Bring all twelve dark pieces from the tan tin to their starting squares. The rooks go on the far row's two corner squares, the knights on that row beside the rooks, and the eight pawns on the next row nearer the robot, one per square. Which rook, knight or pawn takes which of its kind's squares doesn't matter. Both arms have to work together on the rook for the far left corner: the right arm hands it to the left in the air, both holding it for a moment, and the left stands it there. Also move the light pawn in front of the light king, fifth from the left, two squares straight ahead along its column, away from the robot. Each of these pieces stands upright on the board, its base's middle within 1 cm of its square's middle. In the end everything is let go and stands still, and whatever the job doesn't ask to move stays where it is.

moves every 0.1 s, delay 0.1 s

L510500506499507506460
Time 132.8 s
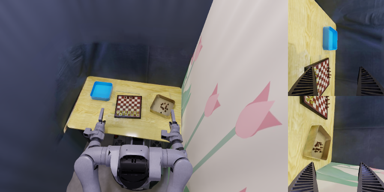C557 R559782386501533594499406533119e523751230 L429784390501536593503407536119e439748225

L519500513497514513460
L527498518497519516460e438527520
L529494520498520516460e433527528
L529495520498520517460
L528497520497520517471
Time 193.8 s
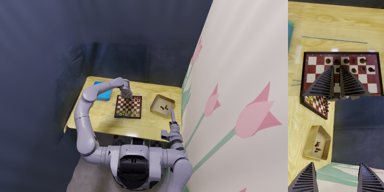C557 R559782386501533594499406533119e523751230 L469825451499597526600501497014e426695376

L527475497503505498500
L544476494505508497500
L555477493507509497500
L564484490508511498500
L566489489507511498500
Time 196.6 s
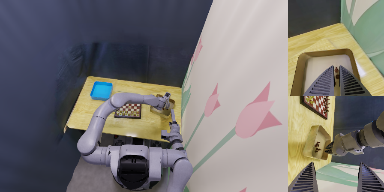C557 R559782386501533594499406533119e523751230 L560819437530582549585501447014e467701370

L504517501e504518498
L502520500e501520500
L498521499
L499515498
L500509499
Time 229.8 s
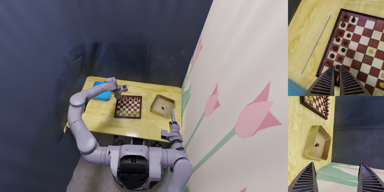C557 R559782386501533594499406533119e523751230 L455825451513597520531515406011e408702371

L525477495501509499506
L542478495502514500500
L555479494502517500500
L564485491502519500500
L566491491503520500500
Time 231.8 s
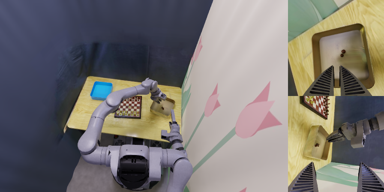C557 R559782386501533594499406533119e523751230 L543817439529595514448528419015e459704373

L499501498
L499501498
L499501498
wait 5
L510508493
L520517486
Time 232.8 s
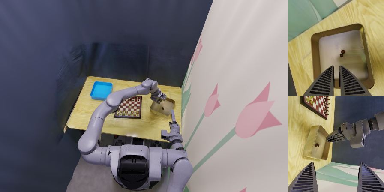C557 R559782386501533594499406533119e523751230 L544817438529595514448528419015e460704373

L519515488
L511515494
L505518499
L504519499
L503516499
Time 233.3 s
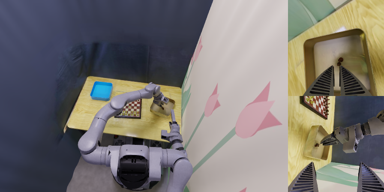C557 R559782386501533594499406533119e523751230 L549825434529595514448527419015e465709371

L502511500
L502509501
L502506501
L502505501e499507500
L502503501500500499490
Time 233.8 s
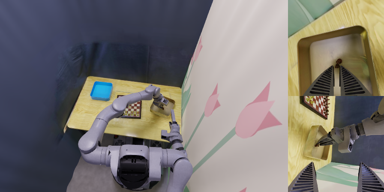C557 R559782386501533594499406533119e523751230 L549830434529595514448528419015e467712370

L501504498499500499490
hold
hold
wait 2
L499493500
L499485500
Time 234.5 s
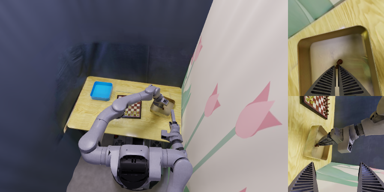C557 R559782386501533594499406533119e523751230 L550830434530595513447528420007e467713370

L500474501
L501469501
L501479501
L501491501
L501498499
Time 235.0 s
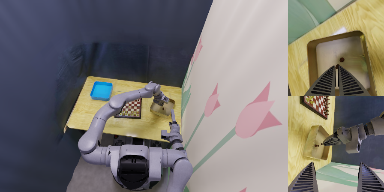C557 R559782386501533594499406533119e523751230 L549821435529595514447528420007e463708372

L502499499
L502499499
L502498499
L502499499
hold
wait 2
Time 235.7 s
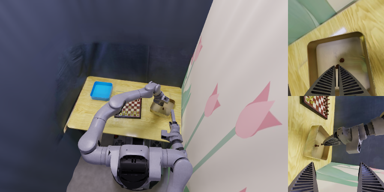C557 R559782386501533594499406533119e523751230 L549821434530595513447528420007e462707372

hold
L489489502500496500500
L478479504499492500500
L455479510499487500500
L439486513498484501500
L429492514498483501500
L430494513498483500500
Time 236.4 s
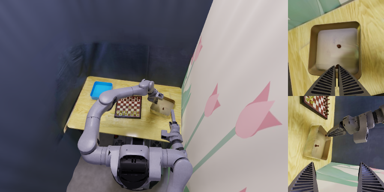C557 R559782386501533594499406533119e523751230 L532814436526595515463524410007e446702376

L429497512498483500500
L429498512498483501500
L430499511498483501500
L430499511498483500500
L430501511498483500500
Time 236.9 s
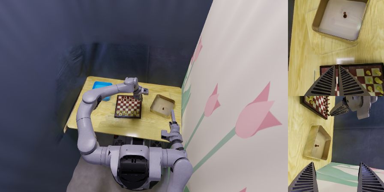C557 R559782386501533594499406533119e523751230 L498813442521596518491520402007e423700375

L429502511498483501500
L430504510498483501500
L431504510498483500500
L435508509497484500500
L438512509497485501500
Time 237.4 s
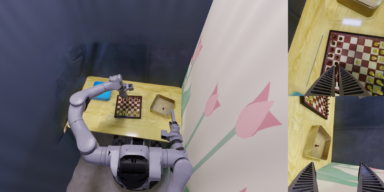C557 R559782386501533594499406533119e523751230 L465814448515597519519516403007e407700371

L455517506498490501500e486513494
L470521502499495500500e490516495
L484524498
L491520499
L496514500
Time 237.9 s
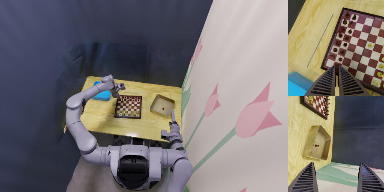C557 R559782386501533594499406533119e523751230 L450821451513597518531514406007e402705369

L497511501
L498509502
L499507502
L499505501
L498504501
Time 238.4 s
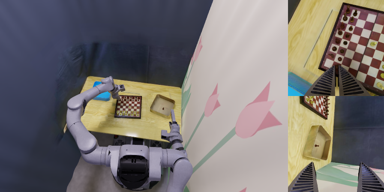C557 R559782386501533594499406533119e523751230 L449825450513598518531513406007e403707369

L498503501501500501507
L499502502501500501507
L499502501500501500505
hold
L499501501
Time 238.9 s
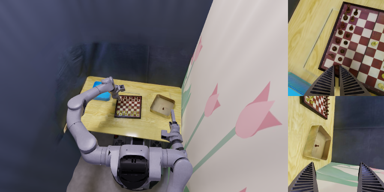C557 R559782386501533594499406533119e523751230 L449826451513597518531514406011e403708369

L498501500
L498501500
hold
hold
hold
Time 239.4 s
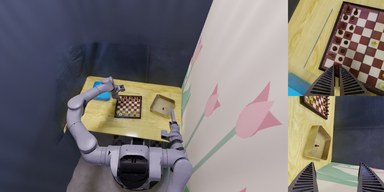C557 R559782386501533594499406533119e522751231 L449826451513597519530514406011e403707369

R500500500500508521460 L500493499
R500500500499515542460 L501485497
R504503499498519550460e482492504 L498475497
R504503499498519550460e486491503 L494469497
R502506498497518550460 L486471496
